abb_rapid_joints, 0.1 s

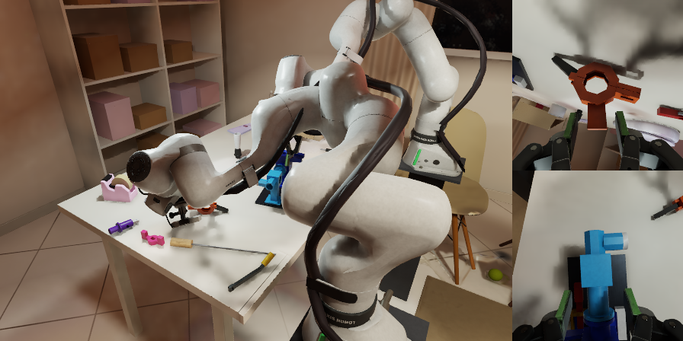R joints 4 38 53 -112 -19 150 -39, 375 92 148, -9 39 -92, 97 22 0, 57. L joints -79 78 81 -135 -124 74 -76, 533 313 81, 21 -71 -67, 77 54 -33, 42. Camera -104 936 642, 49 -73 -48, -83 -55 -1
T_ROB_R: MoveAbsJ [3.5,37.9,52.9,-111.9,-19.2,149.5,-39.4], vmax, fine, tool0;
T_ROB_R: g_MoveTo 56.8;
T_ROB_L: MoveAbsJ [-79.2,77.7,81.0,-135.4,-124.4,74.1,-76.0], vmax, fine, tool0;
T_ROB_L: g_MoveTo 41.7;

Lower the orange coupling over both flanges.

T_ROB_R: g_MoveTo 56.4;
T_ROB_L: MoveAbsJ [-77.9,77.5,84.7,-137.6,-121.1,70.3,-74.7], vmax, fine, tool0;
T_ROB_L: g_MoveTo 42.0;
